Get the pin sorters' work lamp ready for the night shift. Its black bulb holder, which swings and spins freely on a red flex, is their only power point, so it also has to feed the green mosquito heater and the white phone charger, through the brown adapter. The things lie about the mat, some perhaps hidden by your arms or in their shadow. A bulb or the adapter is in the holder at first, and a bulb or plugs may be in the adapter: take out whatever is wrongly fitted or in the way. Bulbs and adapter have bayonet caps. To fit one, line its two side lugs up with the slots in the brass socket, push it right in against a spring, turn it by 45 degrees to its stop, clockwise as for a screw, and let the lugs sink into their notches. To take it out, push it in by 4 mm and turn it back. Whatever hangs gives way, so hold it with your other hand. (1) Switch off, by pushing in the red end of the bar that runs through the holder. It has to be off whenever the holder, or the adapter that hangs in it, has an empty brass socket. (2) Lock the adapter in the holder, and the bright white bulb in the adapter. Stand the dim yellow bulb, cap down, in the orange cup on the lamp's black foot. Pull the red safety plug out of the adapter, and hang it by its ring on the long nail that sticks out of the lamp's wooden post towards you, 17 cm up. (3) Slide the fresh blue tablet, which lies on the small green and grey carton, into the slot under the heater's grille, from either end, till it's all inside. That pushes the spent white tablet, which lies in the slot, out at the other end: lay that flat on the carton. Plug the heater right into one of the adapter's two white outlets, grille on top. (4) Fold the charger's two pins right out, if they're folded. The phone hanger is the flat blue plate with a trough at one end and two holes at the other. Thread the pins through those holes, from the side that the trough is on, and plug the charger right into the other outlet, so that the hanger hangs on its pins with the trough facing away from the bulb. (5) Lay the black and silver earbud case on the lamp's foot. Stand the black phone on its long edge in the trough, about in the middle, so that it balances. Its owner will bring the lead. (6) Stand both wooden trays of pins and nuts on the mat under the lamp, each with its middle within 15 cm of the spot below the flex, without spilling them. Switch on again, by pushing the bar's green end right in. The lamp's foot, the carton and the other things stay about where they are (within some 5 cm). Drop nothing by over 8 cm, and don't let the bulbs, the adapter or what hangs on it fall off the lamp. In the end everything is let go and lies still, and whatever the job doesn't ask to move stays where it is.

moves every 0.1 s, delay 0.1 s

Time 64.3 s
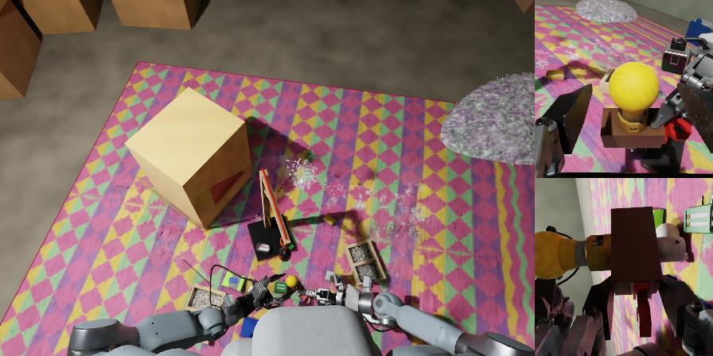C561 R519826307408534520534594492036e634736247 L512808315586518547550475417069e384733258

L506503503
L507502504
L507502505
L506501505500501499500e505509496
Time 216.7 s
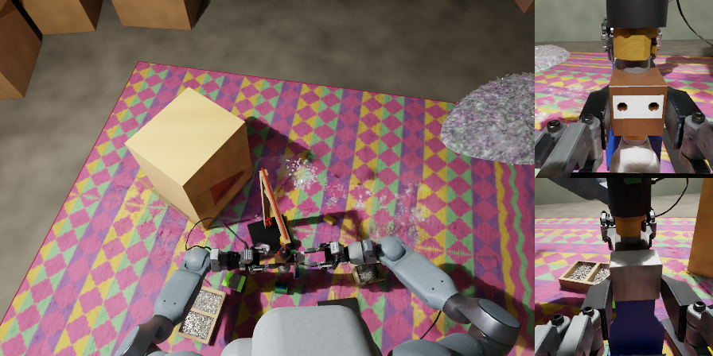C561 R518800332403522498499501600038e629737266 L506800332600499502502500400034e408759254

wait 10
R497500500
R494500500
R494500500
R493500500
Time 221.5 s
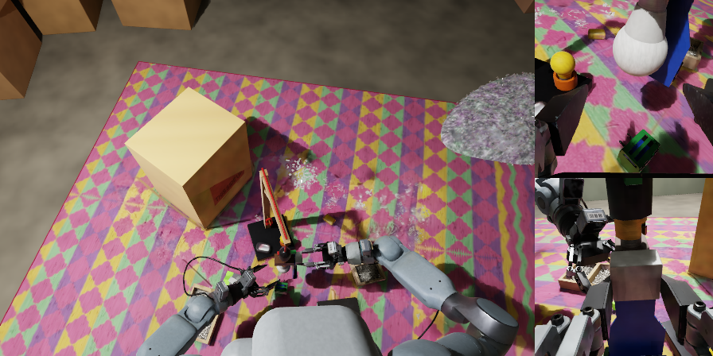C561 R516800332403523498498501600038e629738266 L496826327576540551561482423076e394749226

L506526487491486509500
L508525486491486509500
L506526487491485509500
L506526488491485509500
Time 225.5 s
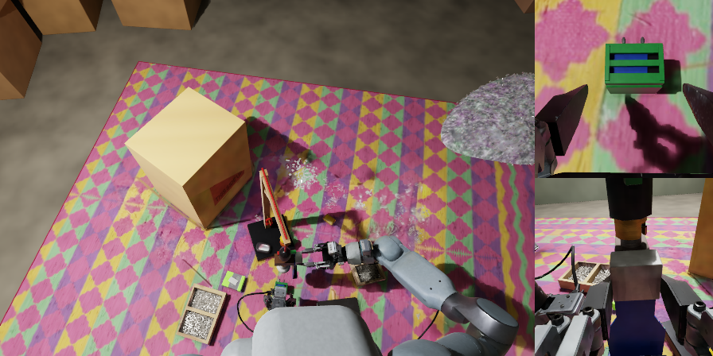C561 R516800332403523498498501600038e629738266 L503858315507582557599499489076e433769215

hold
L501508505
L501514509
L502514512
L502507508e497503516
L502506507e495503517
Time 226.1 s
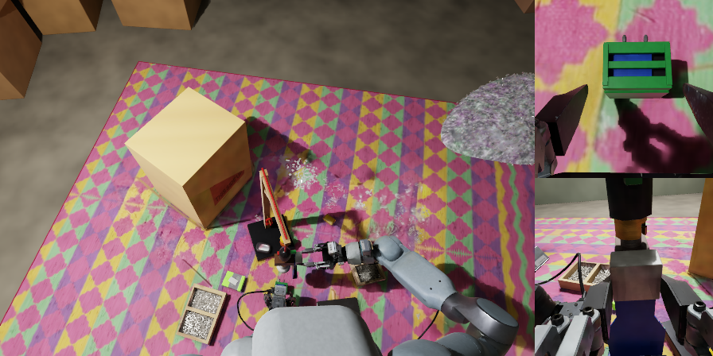C561 R516800332403523498498501600038e629738266 L503863317507582557599499489076e434770217

L502506507
L501507507
L502506506
L503505506
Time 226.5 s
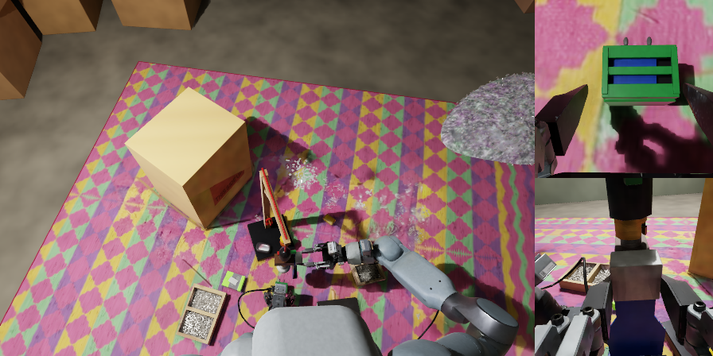C561 R516800332403523498498501600038e629738266 L503865319507582557599500488076e433771222

L503505506e497502513
L503505505e496501514
L501502505
L500501502
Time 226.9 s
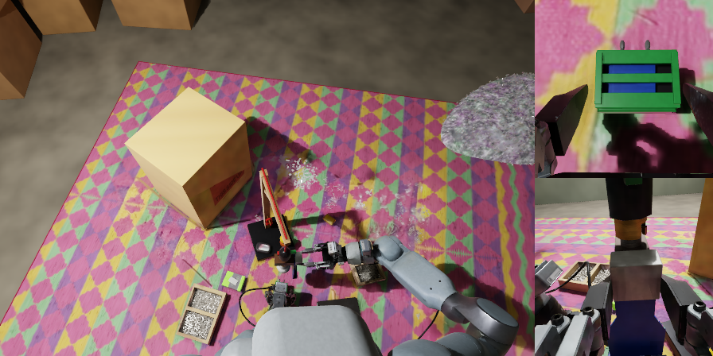C561 R516800332403523498498501600038e629738266 L503867321507582557599499489076e432771225

L500500502500501500460
L501499502500501500460
L501499501500500500460
L501499500500500500460
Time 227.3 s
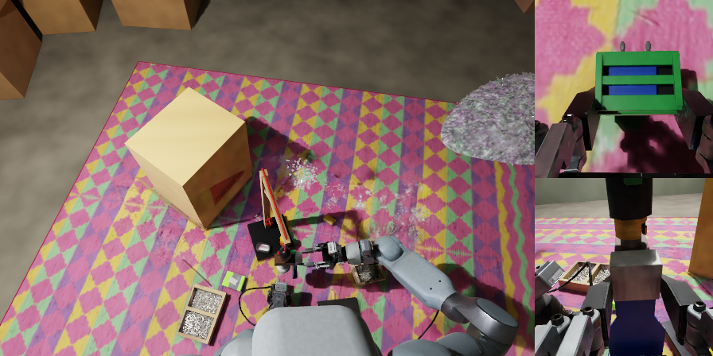C561 R516800332403523498498501600038e629738266 L503868321507582557599500488050e432771226

L501499500500500500460
L502499500500500500460
hold
L502499501
L502499501
L502499501
L502499501
L502499501
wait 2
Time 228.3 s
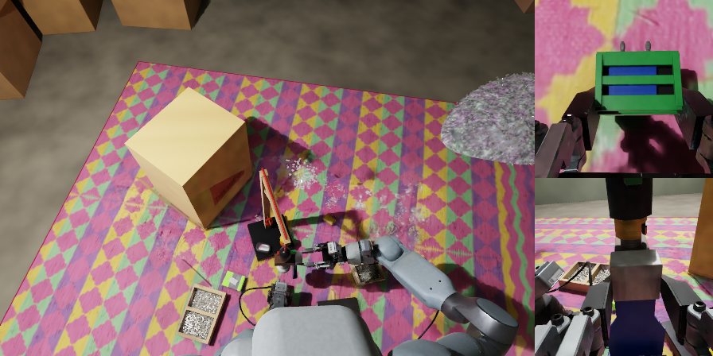C561 R516800332403523498498501600038e629738266 L503868321507582557599500488050e432771226

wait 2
L498478499500501500490
L495456497500503499490
L485448494501510498490
L475454489501515499490e434471504
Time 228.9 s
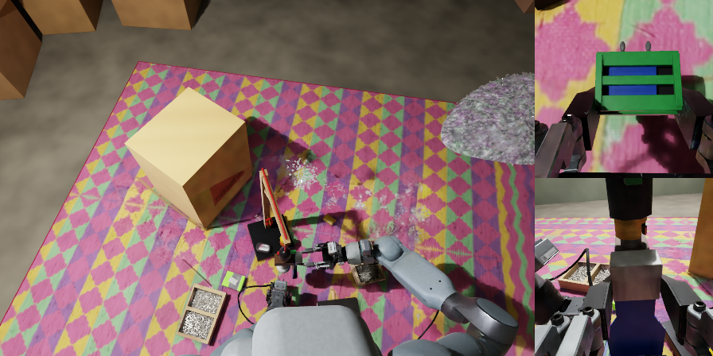C561 R516800332403523498498501600038e629738266 L502857320510582556599500483050e425769225

L472461491501518500490e431466515
L482462496501519499490
L486465502501519499490
L488469504501519500490e455463530
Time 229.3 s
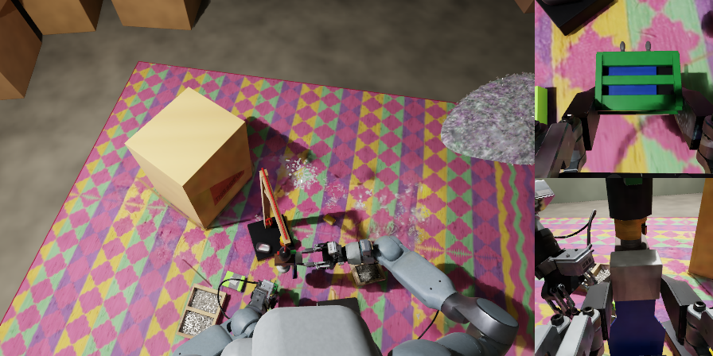C561 R516800332403523498498501600038e629738266 L492843317524582552591499459050e402756230

L490471508501518500490e460463535
L492473509501519500490
L493474510501519500490
L491476511501518501490
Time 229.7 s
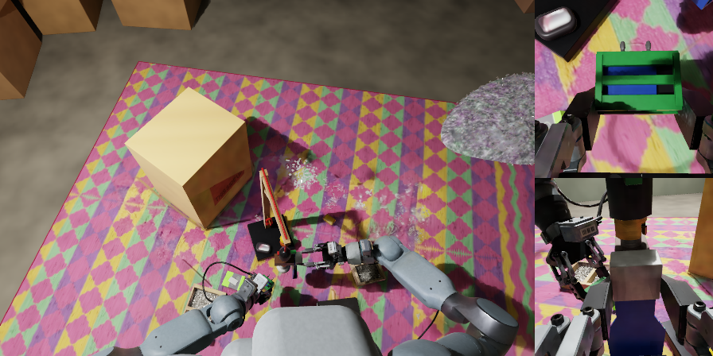C561 R516800332403523498498501600038e629738266 L489832319538582543577498436050e387742242

L492476512501518501490e480466529
L493476512501518501490e483466530
L492476514501519501490
L492478514501519501490
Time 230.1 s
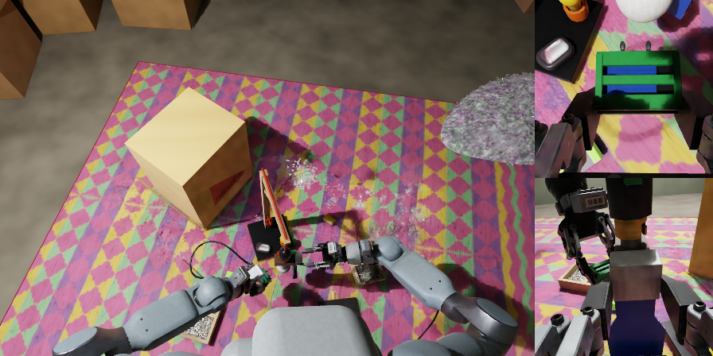C561 R516800332403523498498501600038e629738266 L487823322548582531557498418050e380730252

L490478515501518501490
L492478514501517501490
L491478515501517501490
L492478514501518501490e498481522
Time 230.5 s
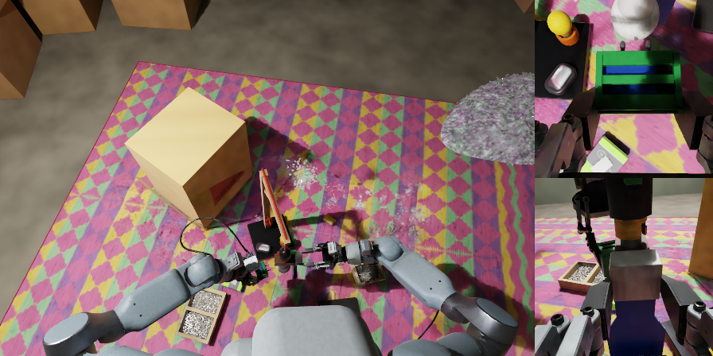C561 R516800332403523498498501600038e629738266 L485814326554582517533498406050e378722259

L490479516501517501490e499481523
L490479515501518501490
L497486512501511501490
L503493508501504501490
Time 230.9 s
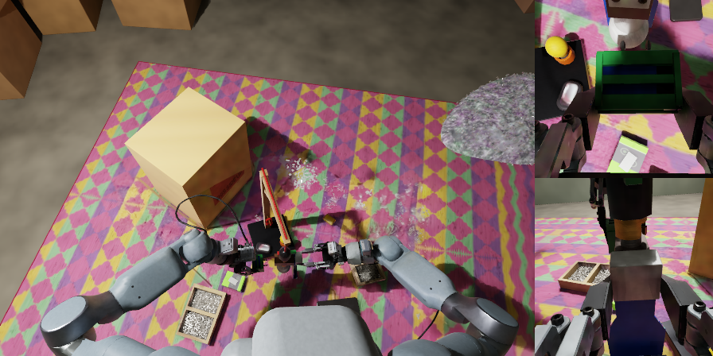C561 R516800332403523498498501600038e629738266 L483806330556583504509499400050e378717267

L506498501500503500490
L506498501500503500490
L506497502500503500490
L507497502
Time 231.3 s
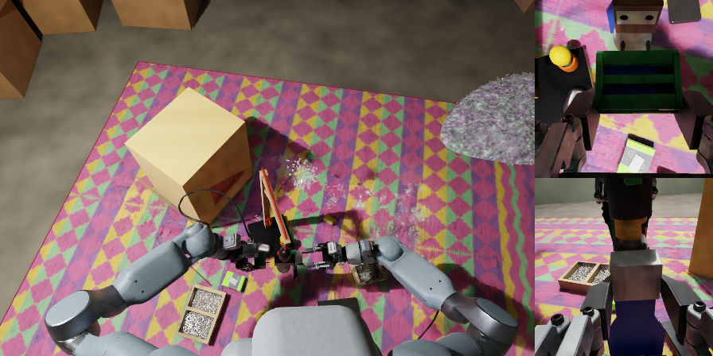C561 R516800332403523498498501600038e629738266 L485804332556583502504500400050e380717270

L504498502500502500490
hold
hold
hold
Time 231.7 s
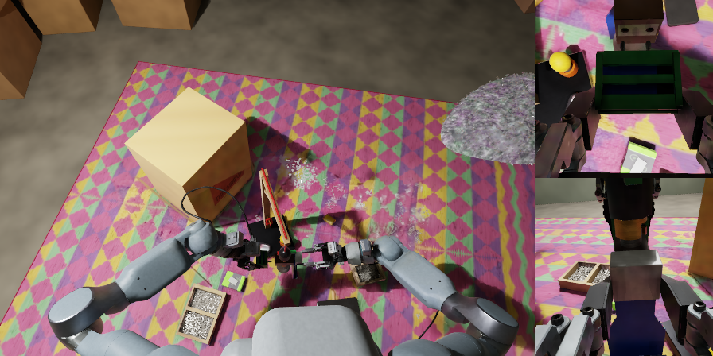C561 R516800332403523498498501600038e629738266 L487804332556583501502499400050e381718272

hold
L502501499501499501490
L505501499
L507501496
L504501497
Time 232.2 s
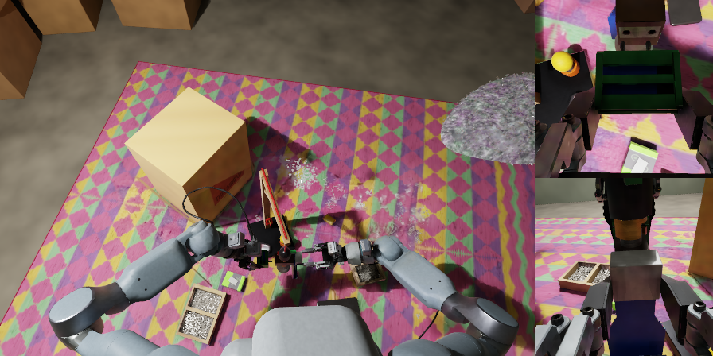C561 R516800332403523498498501600038e629738266 L488804332556583502503501400050e381718272

L501501498
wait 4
L503500500
L506500500
L507500500
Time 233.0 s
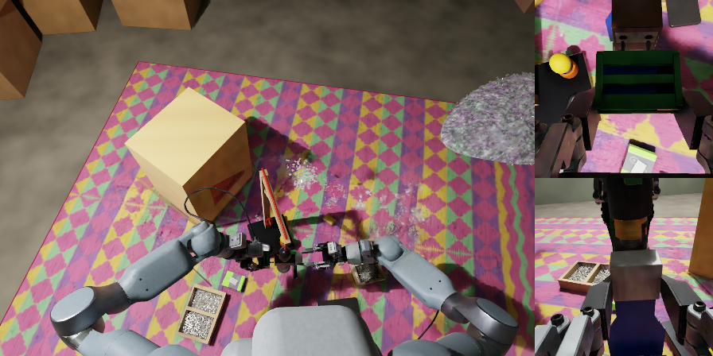C561 R516800332403523498498501600038e629738266 L489804332556583502503500400050e381719273

L506500500
L503500500
hold
hold
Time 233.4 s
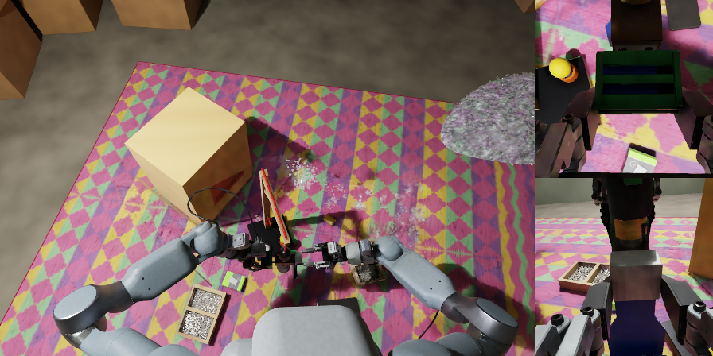C561 R516800332403523498498501600038e629738266 L491804332556583502503500400050e382720274

hold
L503500500
L506501500
L506500500
L507500499
L507501499
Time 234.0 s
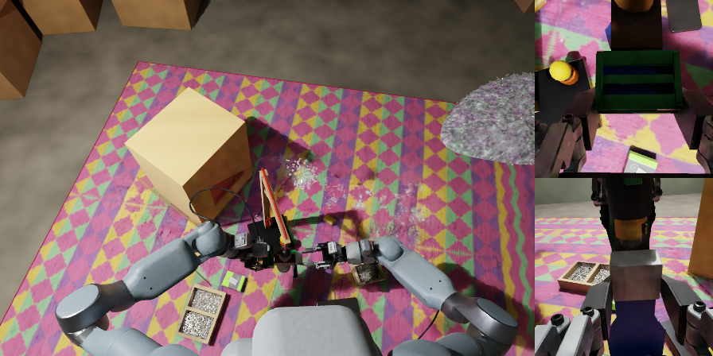C561 R516800332403523498498501600038e629738266 L492804332556583502503501400050e383720274

L506501499
L504501499e500496504
R498500499 L503501498e500496503
R497500498 L502501498
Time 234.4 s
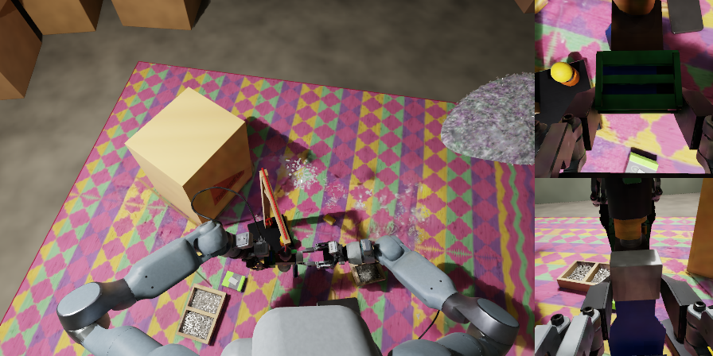C561 R517800332403523499499501600038e629738266 L493804332555583503503501400050e383720275

R497500498 L502501497
R497500498 L500501497
R497500498 L498501497
R497500498 L498501497
R498500498 L499500498
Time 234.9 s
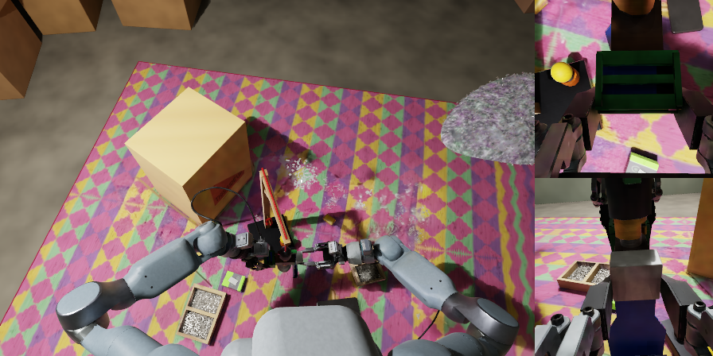C561 R516800332403523499499501600038e629738266 L493804332555583502503501400050e383719276

hold
hold
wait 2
L500501499500499500524
L500501499500500500524
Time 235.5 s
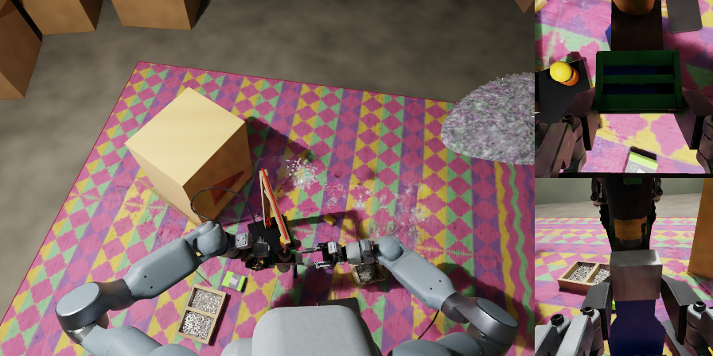C561 R516800332403523498499501600038e629738266 L493804332556583502503501400051e383719275

L500500499500500500521
R501500502 L499500501501500500506
R502500502
R502500502
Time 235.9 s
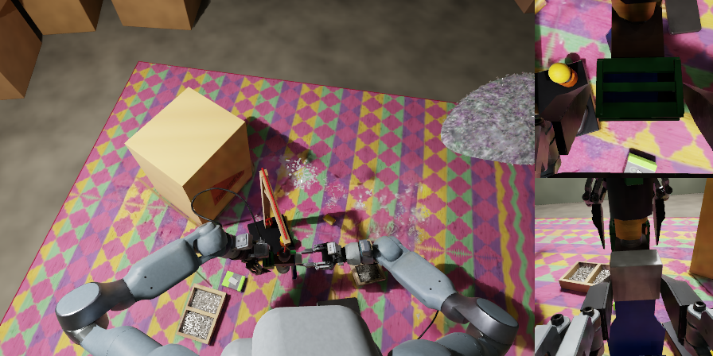C561 R516800331403522498498501600038e629738266 L493804331556583502503501400072e382719275

R502500502 L498500501
R501500502 L498500501
R501500502
R501500502 L489484501
R501500502 L478469501
R501500502 L485469504501499492500
R501500502 L498478503502499484500
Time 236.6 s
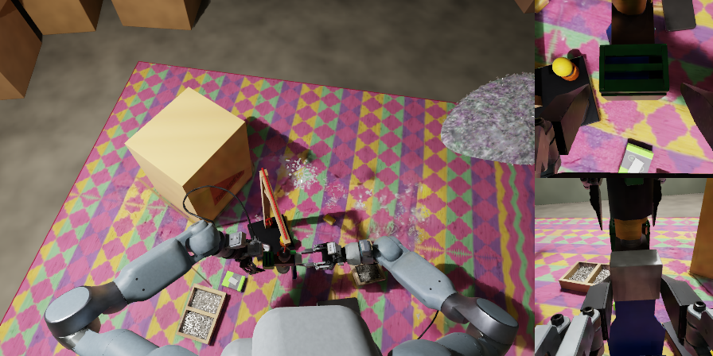C561 R516800331403522498498501600038e629738266 L489797331558582502503501400072e380715271

L501492500501498482500
L502496501501498482500
L503498501500499482500
L502498502500499482500
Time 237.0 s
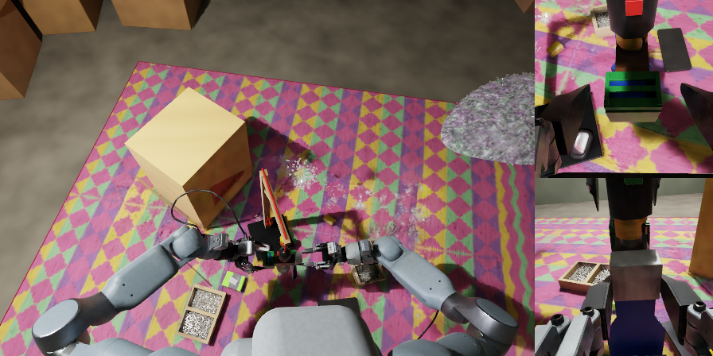C561 R516800332403523498498501600038e629738266 L491791331577563504504502400072e376714264

L502498502501498482500
L503498501501498482500
L504498501500499482500
L504498501500499482500
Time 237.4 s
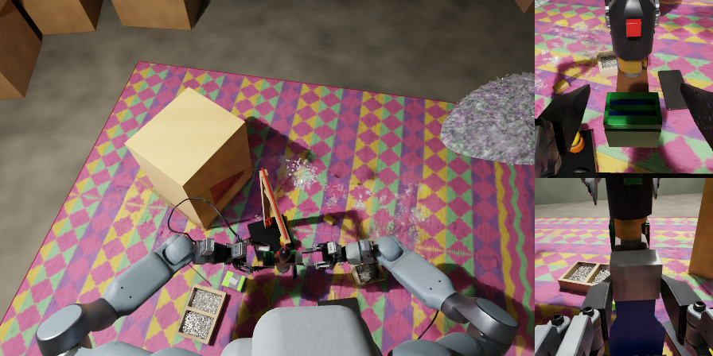C561 R516800332403523498498501600038e629738266 L493788331592540506505502400072e377718261

L504499502501498482500
L504499501501499482500e511519506
L504499501500499482500e513523506
L504500502500499483500
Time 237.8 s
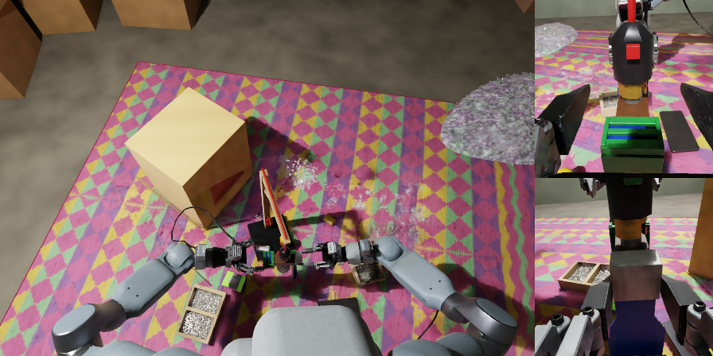C561 R516800332403523498498501600038e629738266 L496785331599513507507502400072e381726263

L512503502500499490500
L517504504
L518500503
L511499501e505511495
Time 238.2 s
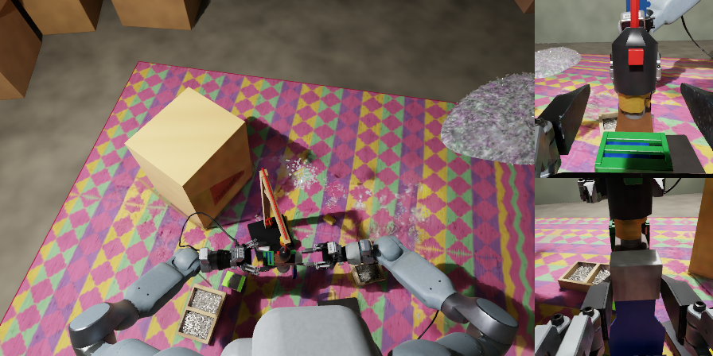C561 R516800332403523498498501600038e629738266 L500786332600501508508501400072e385733264

L510499501e506512494
L510499502
L511498501
L509499501
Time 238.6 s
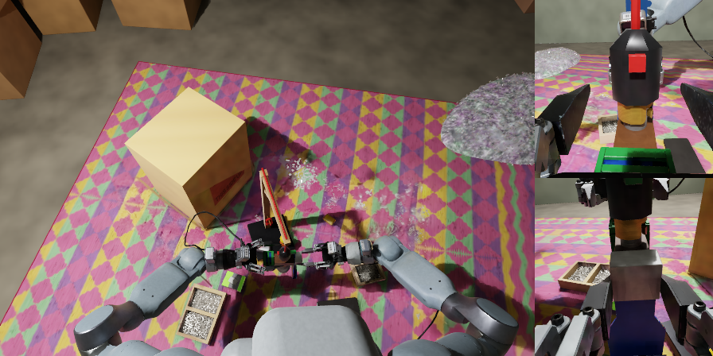C561 R516800332403523498498501600038e629738266 L504786332600501508508501400072e387737263

L508500501
L509500501e505509496
L509499501e506510495
L506498501
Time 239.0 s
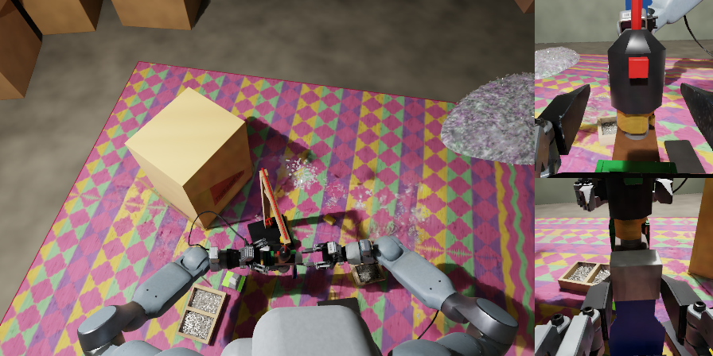C561 R516800332403523498498501600038e629738266 L508786332600501508508501400072e389738263

L503499501
hold
L501500500500500500460
L500500500500500500460
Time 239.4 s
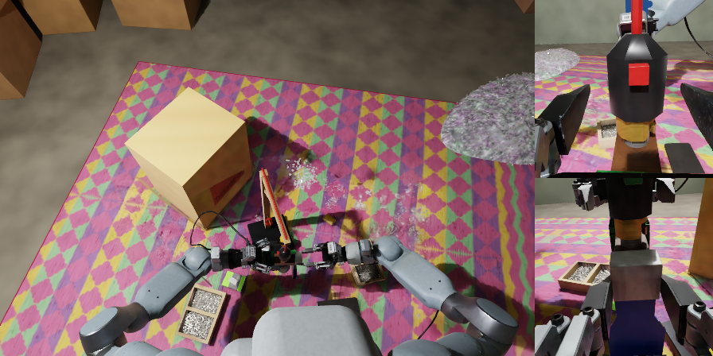C561 R516800332403523498498501600038e629738266 L509786332600501508508501400067e390740263

L500500500500500500460
L500500501500500500460
L500500501500500500463
L500500500500500500463
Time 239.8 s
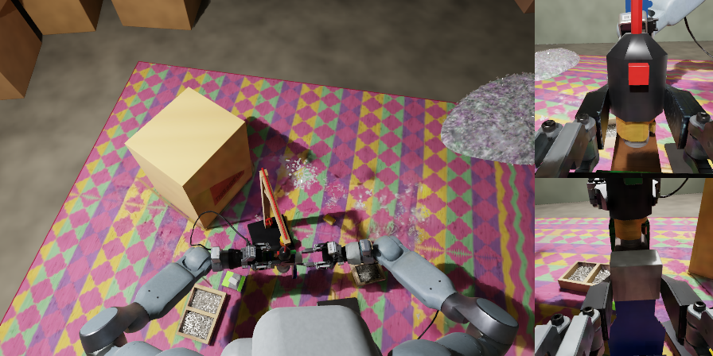C561 R516800332403523498498501600038e629738266 L509786332600501508508501400038e390740263

L500500500500500500463
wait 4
R500500500500500500524
R500500500500500500524
R500500500500500500522
R500500500500500500508
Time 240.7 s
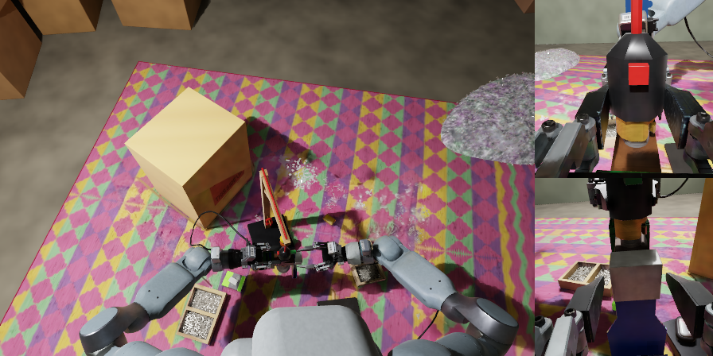C561 R516800332403523498498501600057e629738266 L509786332600501508508501400038e390740263

hold
hold
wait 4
R515497500
R530494500
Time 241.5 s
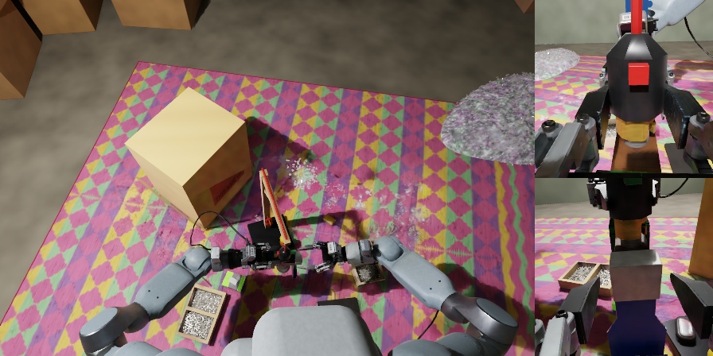C561 R516800332403522498498501600061e629737266 L509786332600501508508501400038e390740263

R535496502
R530508496500500495540
R527519489500499491540
R526522486501499490530
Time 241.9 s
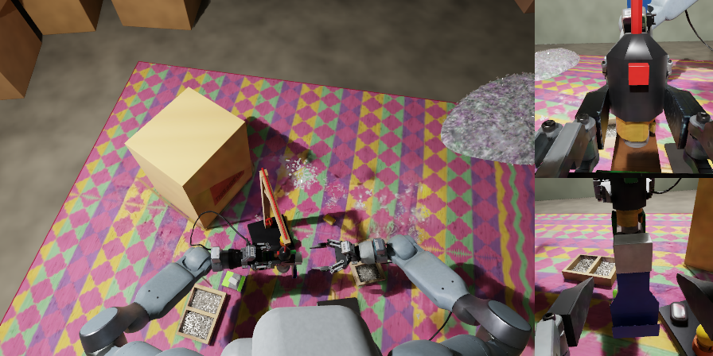C561 R529801331404526498498501600080e633733264 L509786332600501508508501400038e390740263

R522524485501498490511
R520527483500498489500e506495489
R520528483500499489500e506495489
R514518488501499493500
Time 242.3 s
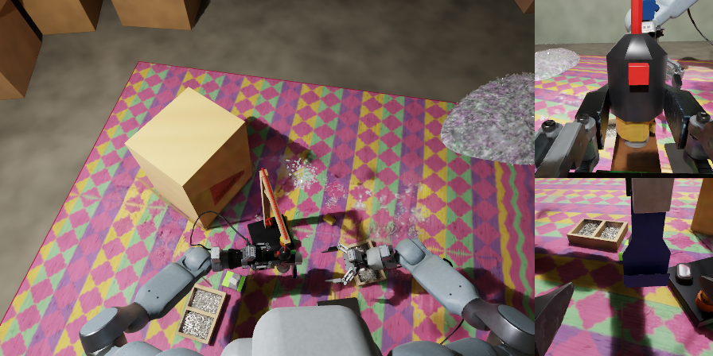C561 R538811326409541497497500600101e636729261 L509786332600501508508501400038e390740263

R514519488501499492500
R517524485500499490500
R521528481500498489500
R514519486500499492500
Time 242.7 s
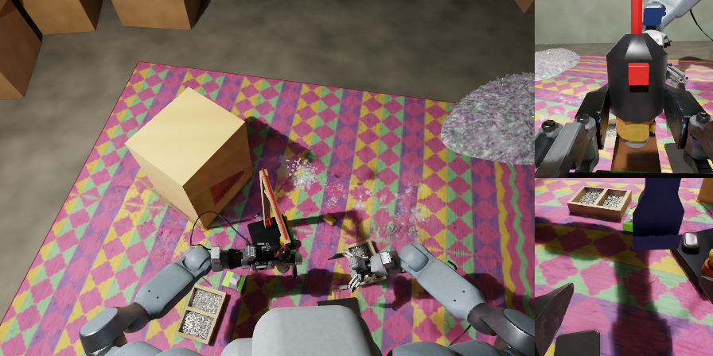C561 R545820322415553497496500600101e638727258 L509786332600501508508501400038e390740263

R513519486500499492500
R517524484501498490500
R521528481500498489500
R514519486500499493500
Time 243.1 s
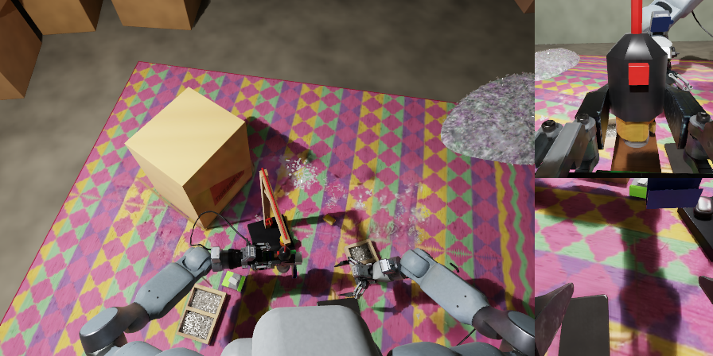C561 R552829317423564496494499600101e639725257 L509786332600501508508501400038e390740263

R513519486500499493500
R517525484500499490500
R521528481500498488500
R513519486500499492500
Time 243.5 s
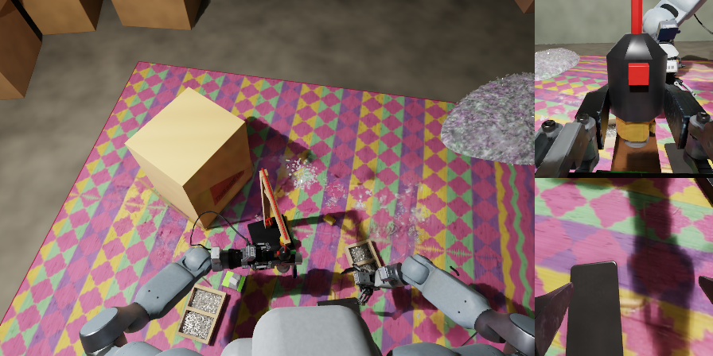C561 R559839313432574496493499600101e640723255 L509786332600501508508501400038e390740263

R513518486500499493500e500502493
R518524484501498490500
R519526483501499490500
R511517487500499493500
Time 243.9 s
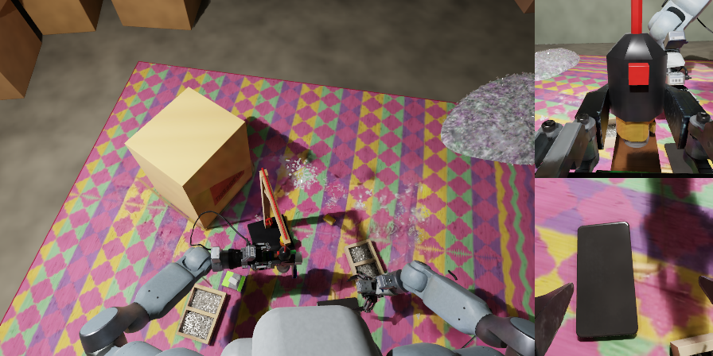C561 R566848308443582496492499600101e640724253 L509786332600501508508501400038e390740263

R510516487499499494500
R509515490500499494500
R509514489500499495500
R508511490500499496500
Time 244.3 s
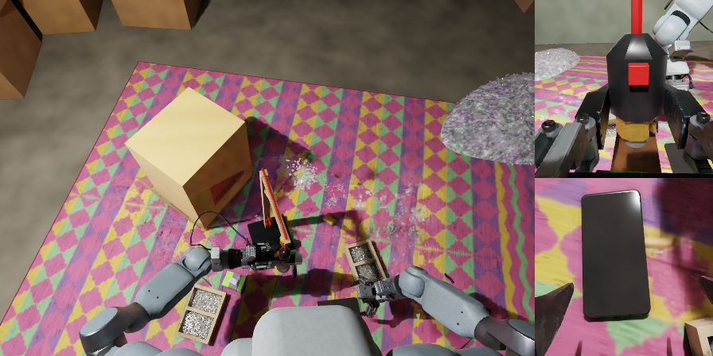C561 R571854304451587496491500600101e640724253 L509786332600501508508501400038e390740263

R506510492500499496500
R504508492500499497500
R502506493500499498500
R503506493
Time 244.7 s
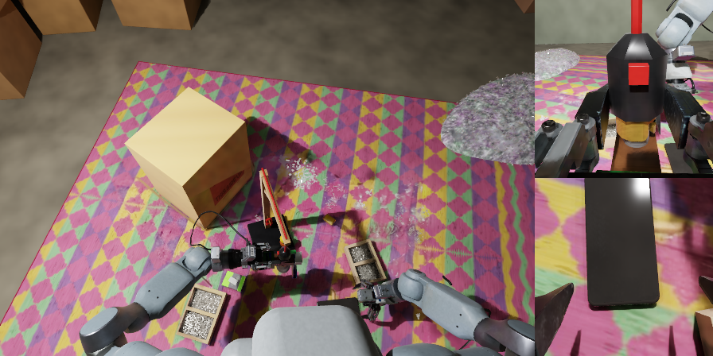C561 R573857303455589496490500600101e640725252 L509786332600501508508501400038e390740263

R503506494500499498500
R504506494500500497500
R503505495
R500502495
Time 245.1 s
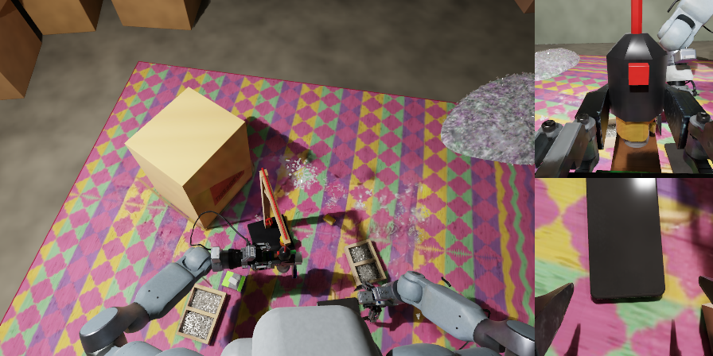C561 R575859301458591496491500600101e640725252 L509786332600501508508501400038e390740263

R500502496
R500501497
R500501497
R500501497
R500501497
R500501497
R500501497
hold
